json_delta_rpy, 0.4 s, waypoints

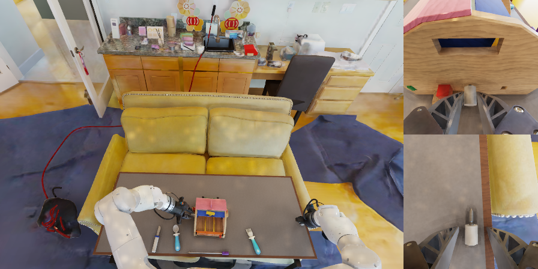R 406 -546 224, 26 0 -97, 0 -100 0, 36. L 403 97 252, 1 -72 -70, -100 0 -1, 15. Camera -59 54 1451, 67 1 -74, 5 -100 3

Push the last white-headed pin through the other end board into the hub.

{"right": {"position": {"x": -0.4, "y": -0.9, "z": -3.5}, "rotation": {"roll": -0.1, "pitch": 0.1, "yaw": -0.5}, "grip": 0.00}, "left": {"position": {"x": -0.1, "y": -0.1, "z": 0.0}, "rotation": {"roll": -0.1, "pitch": 0.0, "yaw": 0.0}, "grip": 0.00}}
